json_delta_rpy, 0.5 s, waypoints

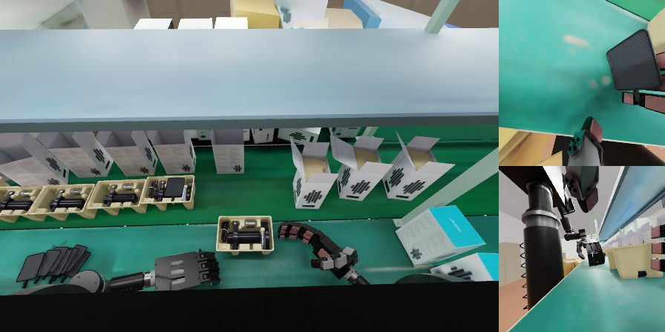R 316 -208 144, 32 58 75, 28 70 -66, 117, tips -38 85 166, 67 210 227, 65 235 200, 61 256 169. L 241 195 44, -64 -54 -55, -77 41 49, 88, tips -28 -96 159, 5 -186 191, -1 -209 165, -3 -230 138. Base. Camera 114 -1 938, 61 -2 -79, -3 -100 1

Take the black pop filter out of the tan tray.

{"right": {"position": {"x": 0.1, "y": 0.1, "z": 0.0}, "thumb": {"thumb_x": 0.1, "thumb_y": 0.1, "thumb_z": -0.1}, "index": {"index_x": 0.3, "index_y": 0.1, "index_z": 0.0}, "middle": {"middle_x": 0.8, "middle_y": -0.3, "middle_z": -0.3}}, "left": {"position": {"x": 1.5, "y": 6.7, "z": 0.2}, "rotation": {"roll": 0.0, "pitch": -0.1, "yaw": 0.0}, "thumb": {"thumb_x": 0.2, "thumb_y": -0.1, "thumb_z": -0.1}, "index": {"index_x": -0.3, "index_y": 0.0, "index_z": 0.1}, "middle": {"middle_x": 0.0, "middle_y": 0.1, "middle_z": -0.1}, "ring": {"ring_x": -0.1, "ring_y": 0.1, "ring_z": 0.0}}, "base": {"forward": 0.0, "left": 0.1, "turn_left": 0.0}}
